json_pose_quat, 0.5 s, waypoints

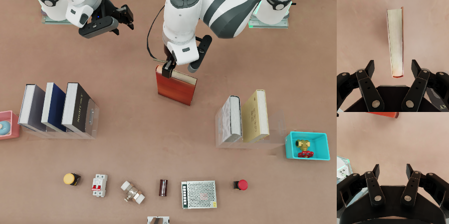R 316 -130 301, -12 39 -91, 8 -91 -40, 59. L 441 45 261, -2 -6 -100, 91 -41 0, 74. Camera 868 37 1045, -31 -1 -95, -2 100 0
{"right": {"position": [0.316, -0.130, 0.301], "rotation": [0.205, -0.976, -0.051, 0.049], "gripper": 0.059}, "left": {"position": [0.441, 0.045, 0.261], "rotation": [0.018, 0.840, 0.542, -0.024], "gripper": 0.074}}

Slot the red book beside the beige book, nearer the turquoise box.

{"right": {"position": [0.313, -0.139, 0.303], "rotation": [0.199, -0.978, -0.044, 0.048], "gripper": 0.060}, "left": {"position": [0.455, 0.059, 0.256], "rotation": [-0.001, 0.830, 0.558, 0.001]}}
